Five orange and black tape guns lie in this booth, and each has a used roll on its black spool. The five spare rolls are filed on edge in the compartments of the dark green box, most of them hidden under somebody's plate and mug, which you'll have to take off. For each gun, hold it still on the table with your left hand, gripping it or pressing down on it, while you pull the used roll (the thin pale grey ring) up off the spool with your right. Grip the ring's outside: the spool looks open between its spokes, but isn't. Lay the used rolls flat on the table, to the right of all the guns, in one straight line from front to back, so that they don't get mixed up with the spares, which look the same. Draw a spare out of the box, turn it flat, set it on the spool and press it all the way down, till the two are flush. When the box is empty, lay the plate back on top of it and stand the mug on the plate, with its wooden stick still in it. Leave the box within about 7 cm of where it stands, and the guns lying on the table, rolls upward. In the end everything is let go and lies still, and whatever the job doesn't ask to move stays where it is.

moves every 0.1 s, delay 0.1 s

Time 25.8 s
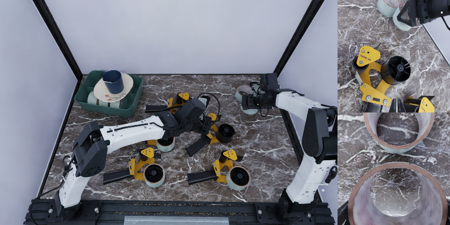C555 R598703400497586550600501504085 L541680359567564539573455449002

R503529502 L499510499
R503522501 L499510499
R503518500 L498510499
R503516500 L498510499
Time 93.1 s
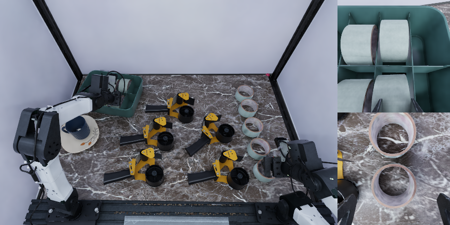C555 R599691321498585552600500504094 L434693408512574566598499482032

L498510494496500501523
L498511494495500501516
L496511493495499502500
L496510493495499502500
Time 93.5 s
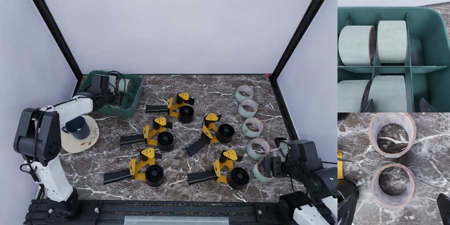C555 R599691321498585552600500504094 L435693408513573567598499482054

L496509494496499502500
L496509494496499502500
L496510494496499502500
L495495494496499502500
L495479495496499501500
L495480495496499502500
L495482496497499501500
L497481500
L498481502
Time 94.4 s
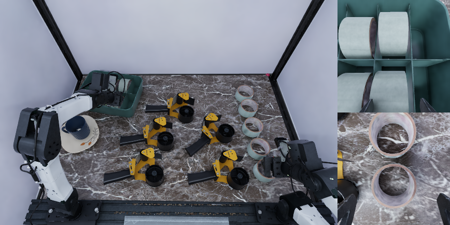C555 R599691321498585552600500504094 L434694406511578561598500482055

L498481503503500499500
L498481503504500499500
L498481504504500499500
L498482504505500499500
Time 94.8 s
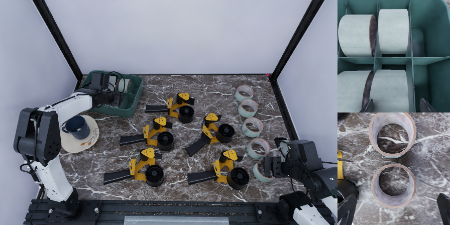C555 R599691321498585552600500504094 L433694405511579560598500482055

L499482506505500499500
L501482508506500499500
L502483508506500499500
L503487507505500499500
